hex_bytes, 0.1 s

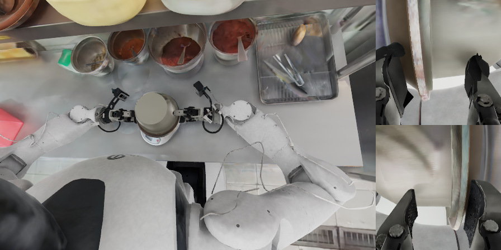R -140 600 150, -100 1 4, 1 100 2, 45. L -305 595 151, 100 0 -2, -1 -100 -2, 51. Camera 696, -15 97 17, 99 15 0

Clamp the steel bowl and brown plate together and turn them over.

7F87F57C58098097F38077F78027C27F57F77F9777
